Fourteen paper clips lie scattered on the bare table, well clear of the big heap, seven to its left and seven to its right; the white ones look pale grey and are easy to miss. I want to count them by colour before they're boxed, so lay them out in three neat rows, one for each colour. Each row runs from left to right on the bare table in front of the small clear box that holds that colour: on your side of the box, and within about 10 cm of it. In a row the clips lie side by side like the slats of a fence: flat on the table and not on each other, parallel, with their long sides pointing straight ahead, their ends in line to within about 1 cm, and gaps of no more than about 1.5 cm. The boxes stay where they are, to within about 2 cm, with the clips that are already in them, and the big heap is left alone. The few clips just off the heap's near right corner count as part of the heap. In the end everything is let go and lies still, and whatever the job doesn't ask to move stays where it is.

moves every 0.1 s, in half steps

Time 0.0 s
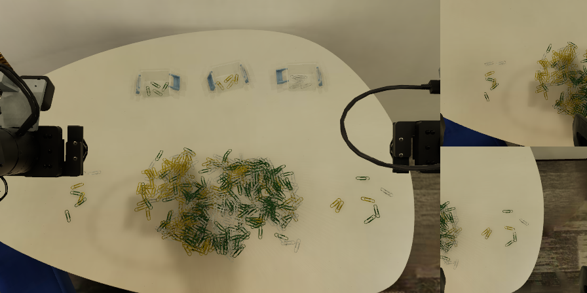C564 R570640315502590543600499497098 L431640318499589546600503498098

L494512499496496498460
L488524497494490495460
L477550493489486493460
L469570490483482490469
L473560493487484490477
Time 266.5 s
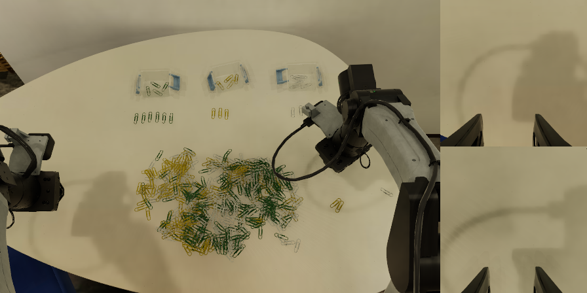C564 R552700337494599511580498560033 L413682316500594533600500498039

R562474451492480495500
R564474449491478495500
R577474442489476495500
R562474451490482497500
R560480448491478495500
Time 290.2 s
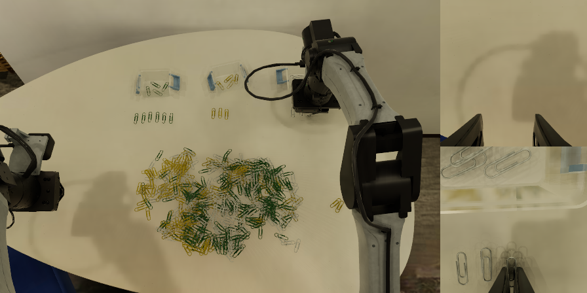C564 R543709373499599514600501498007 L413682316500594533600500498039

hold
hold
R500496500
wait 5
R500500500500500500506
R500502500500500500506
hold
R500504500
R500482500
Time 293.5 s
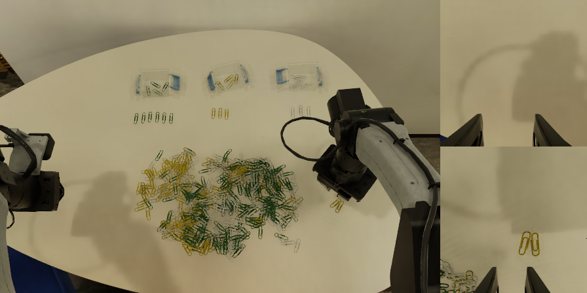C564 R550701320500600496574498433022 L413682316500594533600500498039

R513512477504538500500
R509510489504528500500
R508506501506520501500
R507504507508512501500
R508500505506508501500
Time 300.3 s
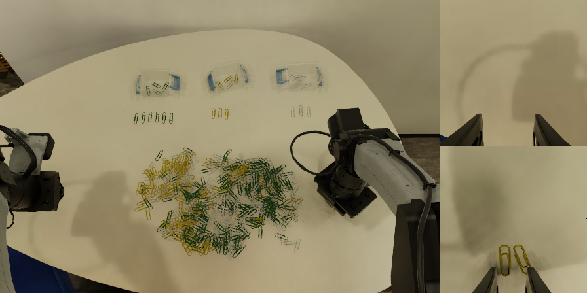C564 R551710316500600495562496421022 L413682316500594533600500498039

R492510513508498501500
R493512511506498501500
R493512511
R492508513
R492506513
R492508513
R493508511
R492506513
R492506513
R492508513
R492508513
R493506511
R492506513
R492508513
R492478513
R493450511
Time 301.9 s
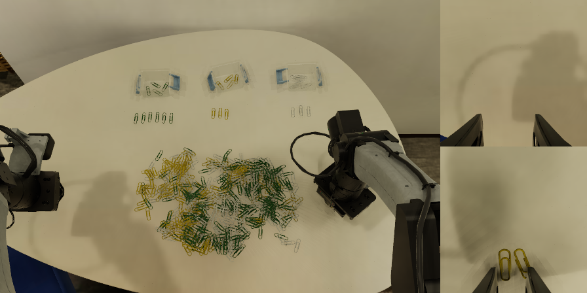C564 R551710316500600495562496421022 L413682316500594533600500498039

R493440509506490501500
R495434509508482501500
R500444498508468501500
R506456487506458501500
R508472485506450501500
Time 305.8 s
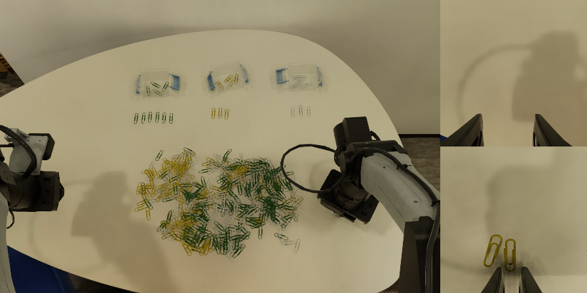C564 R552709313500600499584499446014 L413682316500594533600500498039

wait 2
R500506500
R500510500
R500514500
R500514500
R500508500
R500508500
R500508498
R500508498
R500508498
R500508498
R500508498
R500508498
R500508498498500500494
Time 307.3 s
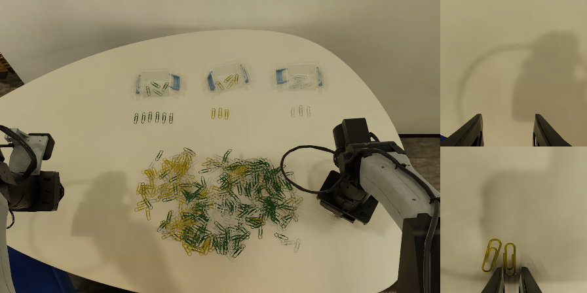C564 R552711313500600498584499446012 L413682316500594533600500498039

R500506498500500500494
R502506498
R502506498
R502506498
R502506496
R502506496
R502506496
R502506496
R502506496
R500490504506500501500
R499472510512500501500
R498456516520500500500
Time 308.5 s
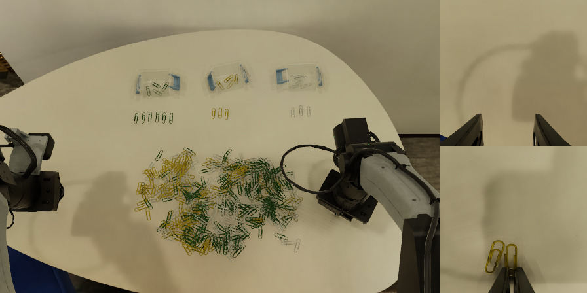C564 R552710313500600500584501446007 L413682316500594533600500498040

R500440522528500501500
R500440518522500500500
R499448512514500502500
R499468506506500501500
R499472506
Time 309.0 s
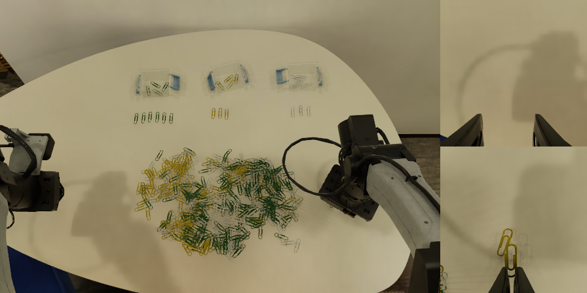C564 R552704315499600508584505447007 L413682316500594533600500498040

R499474510506500501500
R499474512508500501500
R498474514508500501500
R498474514508500501500
R500474514508500501500
R500474514508500501500
R500474514508500499500
R498474514508500499500
R498472514508500501500
R498472514508500501500
R498474514508500501500
R498474514508500501500
R498474514508500501500
R498474514508500501500
R498474514508500499500
R498474514508500499500
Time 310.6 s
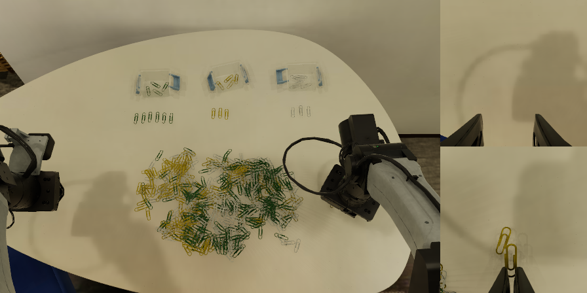C564 R552703315499600508584505446007 L413682316500594533600500498040

R499476512508500501500
R499480508506500501500
R499482508506500501500
R499482508506500501500
R499482510506500501500
R499482510506500501500
R499482510506500501500
R496472514506494499500
R494462517508490499500
R481452540510484501500
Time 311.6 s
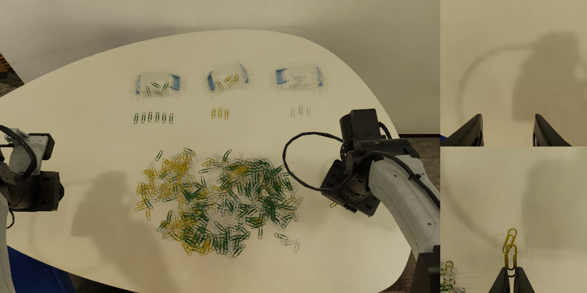C564 R552701316499600510585506447007 L413682316500594533600500498040

R470450555508480501500
R471464547506482501500
R460486548502482500500
R456504547498482500500
R449504563500482500500
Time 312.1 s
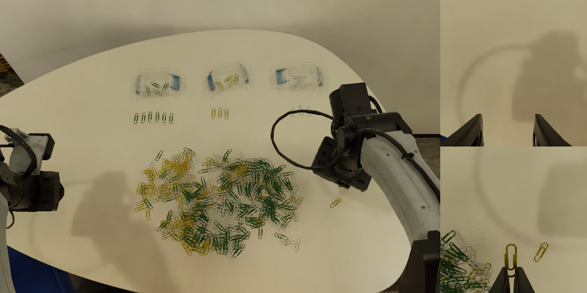C564 R547694328498599515590508456007 L413682316500594533600500498040

R442502572504482502500
R440502572506482503500
R438504572506482503500
R434506571506482501500
R430506571506480501500
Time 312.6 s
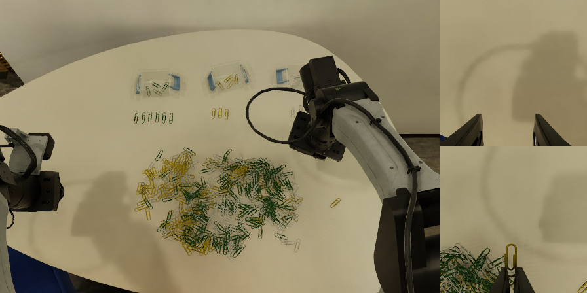C564 R536694342495598518593511466007 L413682316500594533600500498040

R430506567506480501500
R428506564506482501500
R427508560504482500500
R425510556504482500500
R424512554504482498500
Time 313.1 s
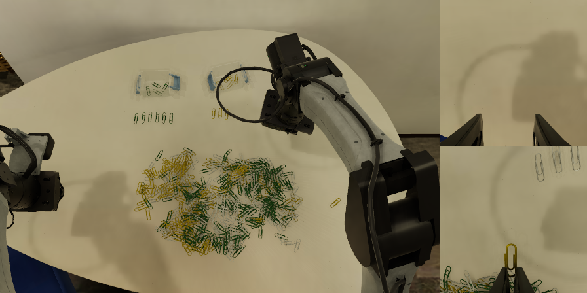C564 R522693356492597523596514477007 L413682316500594533600500498040

R422512550502482498500
R422512550504482498500
R420520545504482498500
R421528540502482496500
R424534536502482496500
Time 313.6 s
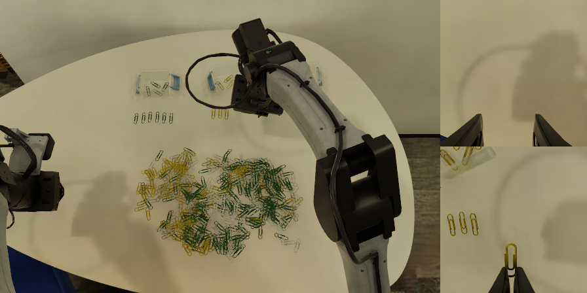C564 R507694367488596527598516488007 L413682316500594533600500498040

R436546529503482494500
R454552519503482494500
R468550513503484494500
R478546514505486494500
R480540514507486495500
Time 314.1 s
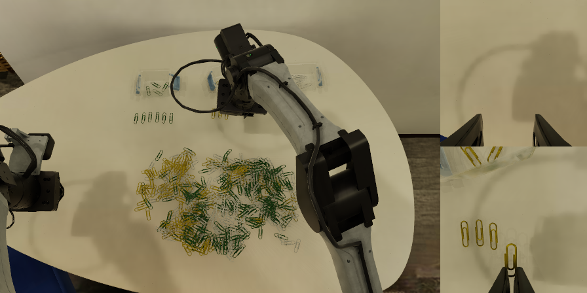C564 R501700369487596526599514496007 L413682316500594533600500498040

R483538512506488497500
R487542507502492496500
R490550503500494496500
R490550501500496496500
R490550499
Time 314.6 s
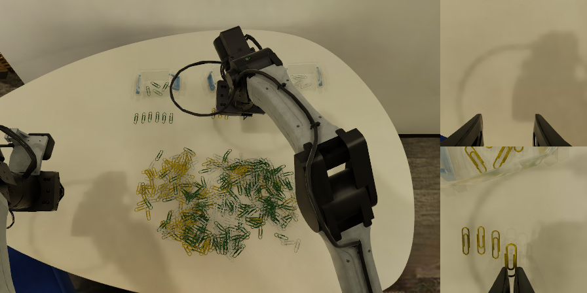C564 R500702370487595527599514499007 L413682316500594533600500498040

R490548499
R490544501
R490540503
R490538501
R490536499
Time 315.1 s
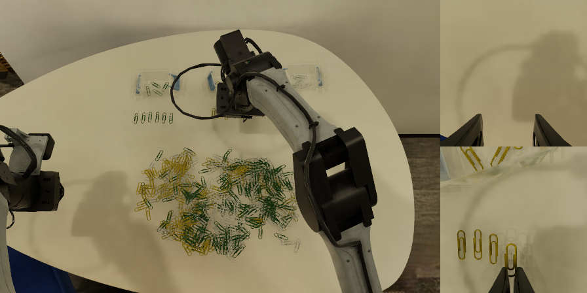C564 R500704371486595528599514499007 L413682316500594533600500498040

R492536499498496496500
R492534497498496496500
R492534497498496496500
R492532497
R492532497
R492532497
R492532497
R492532497
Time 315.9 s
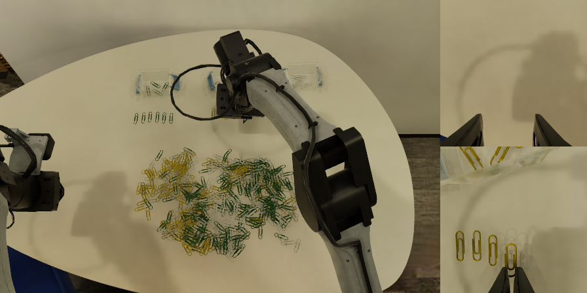C564 R500705371487595528599514500007 L413682316500594533600500498040

R492530497
R494520499
R498506502
R500498504
R500496504
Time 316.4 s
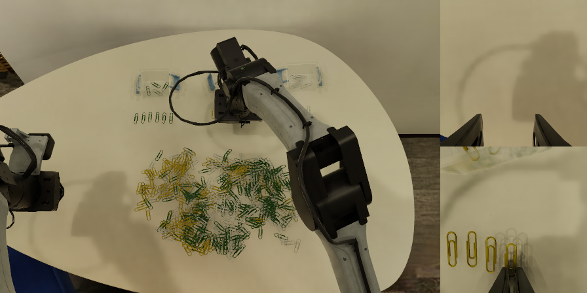C564 R499709370488596527599513501007 L413682316500594533600500498040

R500496504
R500496502
R500496502
R500496502
R500496502
R500496502
R500496502
R500496502
R500496502
R500496502
R500498502500500500505
R500502502500500500505
hold
R500504502
R500482502
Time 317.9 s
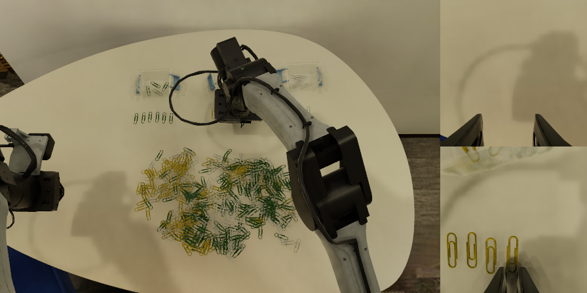C564 R499709370488596527599513501011 L413682316500594533600500498040

R500462502
R515440488496508500500
R529424473494514501500
R550434449488522501516
R565430437490526503516
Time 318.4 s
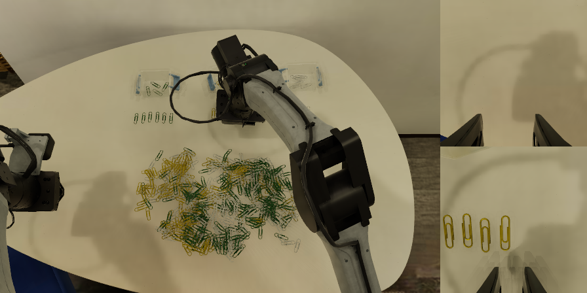C564 R502706365490597521599511497022 L413682316500594533600500498040

R572428432491530505509
R578438436493532505500
R575450438493532505500
R571462438491532505500
R547466459497524506500
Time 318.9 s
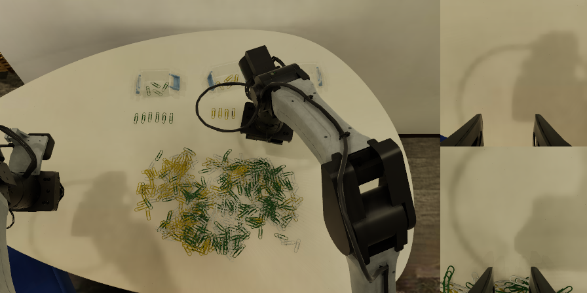C564 R516702352494599514598508480027 L413682316500594533600500498040

R547464461497524508500
R549464455497526508500
R563464443495530506500
R547462459499524506500
R545462459499524506500
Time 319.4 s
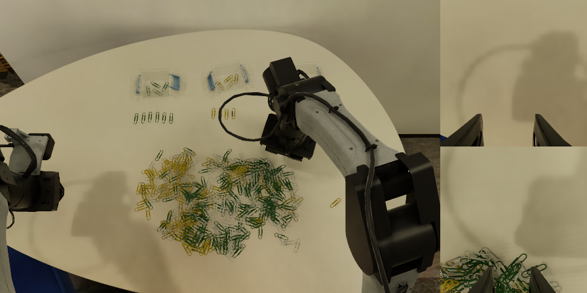C564 R526700343496599510594507467027 L413682316500594533600500498040

R550468451498524504500
R563472437494528503500
R549470455498524504500
R547470455498524504500
R550474445496524504500
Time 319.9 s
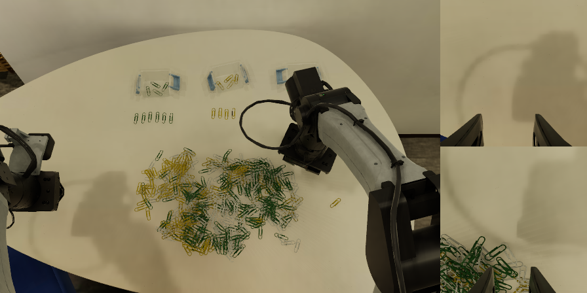C564 R535700334497600507590506456027 L413682316500594533600500498040

R562478428492528501500
R550474447494524501500
R548480447494524501500
R551492441492526499500
R560500428490528499500
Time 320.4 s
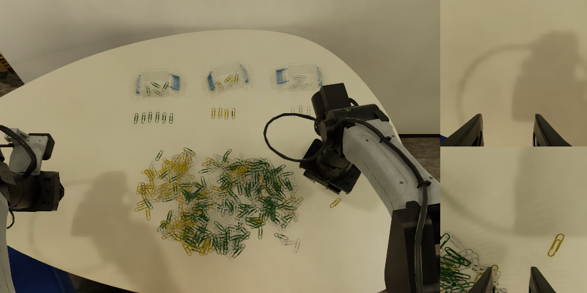C564 R545700323499600502583502444027 L413682316500594533600500498040

R555510440492534499500
R543514455494536497500
R529514471498530498500
R518514486502532498500
R510514497504532498500
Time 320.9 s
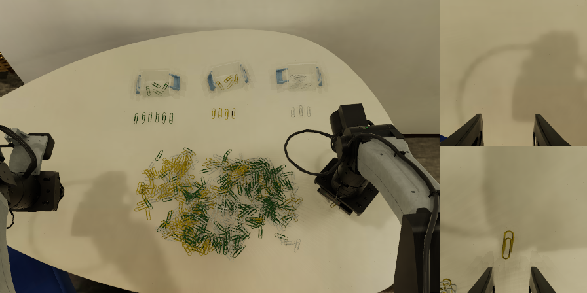C564 R551706316499600496572498431027 L413682316500594533600500498040

R508506501504528498500
R508508501504524498500
R508510499502518500500
R509510493500514500500
R509510495498512500500
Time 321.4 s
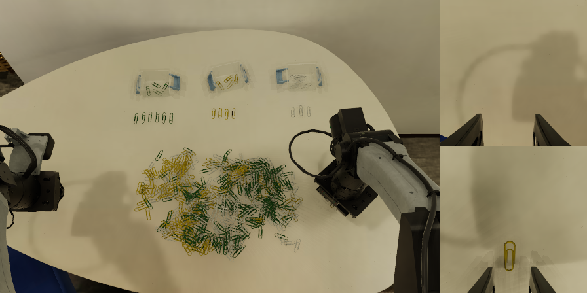C564 R551708316499600499566500425027 L413682316500594533600500498040

R509512495498510500500
R507514493498508500500
R507514491498508500500
R507510491498508500500
R507510493498506500500
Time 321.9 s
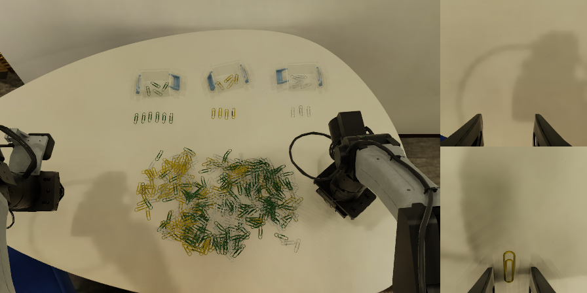C564 R551711316499600499565500424027 L413682316500594533600500498040

R507506493498506500500
R507506491496506500500
R507506489496506500500
R507506489496506500500
R507506489496506500500
R507506489496506500500
R507506489496506500500
R507506489496506500500
R505506492496504500485
R505506494498502500485
R502506496498504500487
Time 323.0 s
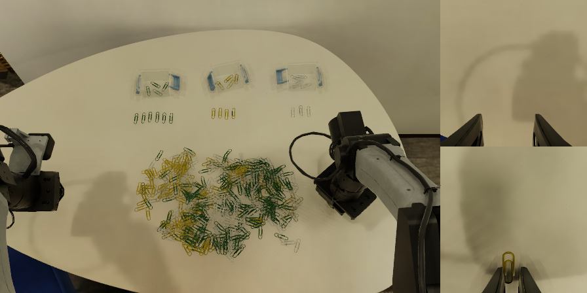C564 R551711316500600499565500424012 L413682316500594533600500498040

R503506494498504500495
R503506494
R505506494
R505506494
R503506494
R503506494
R503506494
R505506494
R505506494
R505506494
R505506494
R505506494
R503506494
R502490502504502500500
R499472510512500501500
R500456516518500502500
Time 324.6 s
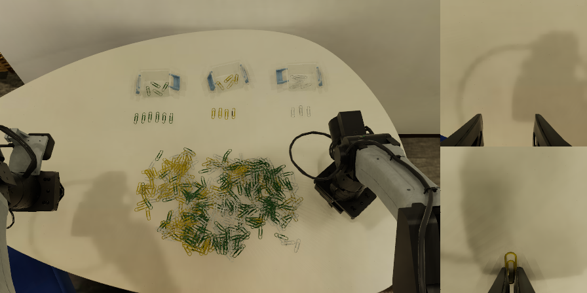C564 R551710317500600501565501424007 L413682316500594533600500498040

R500440520524502503500
R501436512520502502500
R501442506514502502500
R502460500506502501500
R502470498
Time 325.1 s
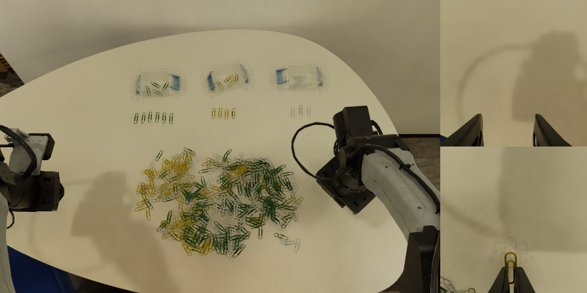C564 R551704320499600510565508424007 L413682316500594533600500498040

R502472500
R502472502
R502472502
R502474504
R502480502
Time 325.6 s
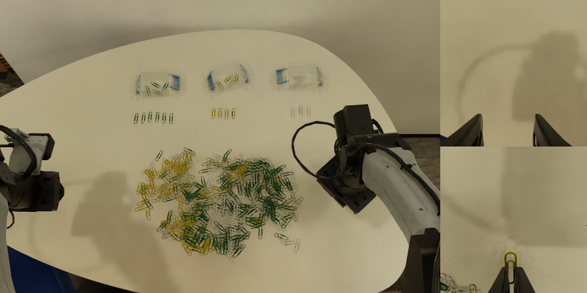C564 R551703319499600510565508424007 L413682316500594533600500498040

R502480502
R502482502
R502482502
R502482502
R502480502
R502482502
R502482502
R502486502
R502488502
R502488502
R502488502
R502488504
R502488502
R502488502
R502488502
R502488502
R502488502
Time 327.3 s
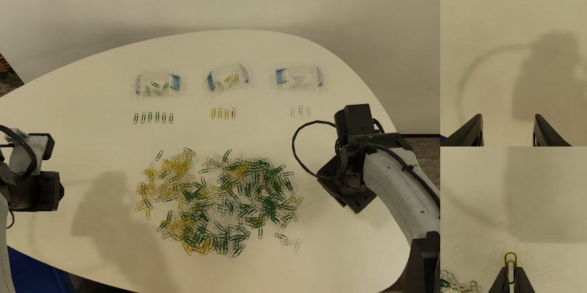C564 R551702319499599510565508425007 L413682316500594533600500498040

R502488502
R502492502
R497486506502492500500
R493478509502486500500
R477468530504476498500
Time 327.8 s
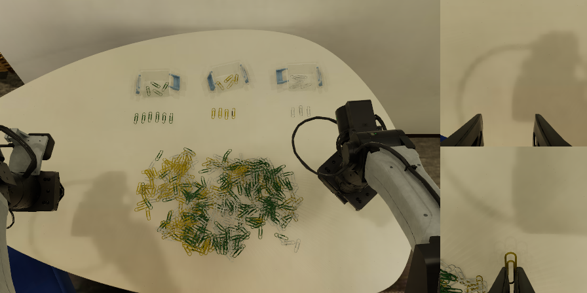C564 R551699321499599512567510426007 L413682316500594533600500498040

R462464548504468498500
R459474544502470498500
R455498545496472498500
R451516541492474497500
R444520554494472497500
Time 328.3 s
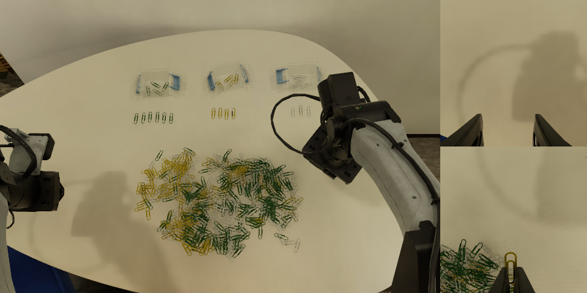C564 R543692332497599517578513439007 L413682316500594533600500498040

R455518541496478500500
R455516543498478500500
R450518549500478500500
R437520561500474498500
R451522547500478500500
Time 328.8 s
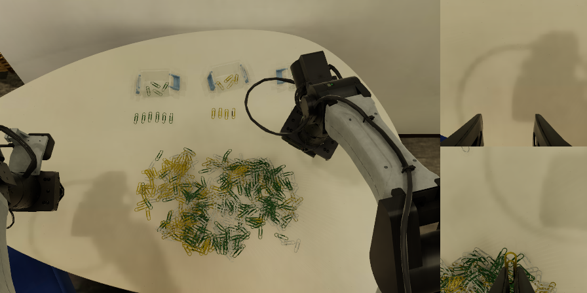C564 R533692343495598519586514450007 L413682316500594533600500498040

R451524545498478498500
R449522547498476498500
R435522561500472498500
R447526542500478498500
R452528537498478498500
